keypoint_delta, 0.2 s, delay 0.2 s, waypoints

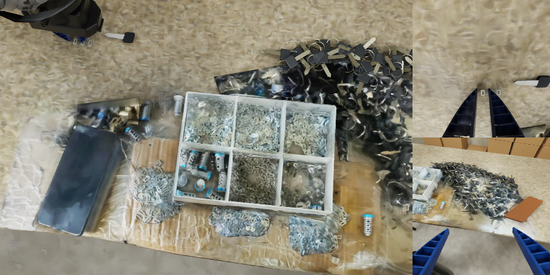R 476 688 -68, -4 59 81, 100 -3 7, 102. L -188 861 412, 0 100 0, 99 0 -12, 17. Camera 875, 5 96 27, 100 -5 0

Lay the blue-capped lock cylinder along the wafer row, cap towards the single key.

L500499501488501500508501498
